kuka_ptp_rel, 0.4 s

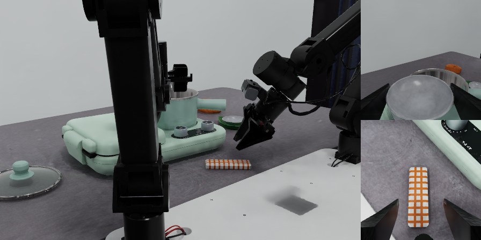R joints 67 63 27 -16 12 13, 144 -62 64, 42 47 -78, 75 -66 1, 59. L joints -40 74 23 53 -5 2, 310 66 212, 82 -58 -1, -58 -82 0, 78. Camera -440 593 361, 75 -61 -27, -63 -78 0

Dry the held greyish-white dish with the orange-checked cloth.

R: PTP_REL {A1 -0.21, A2 2.87, A3 -1.78, A4 4.55, A5 -0.15, A6 -0.18}
R: GRIP(58.4)
L: PTP_REL {A1 0.08, A2 -0.02, A3 0.03, A4 -0.08, A5 0.12, A6 0.00}
L: GRIP(65.4)
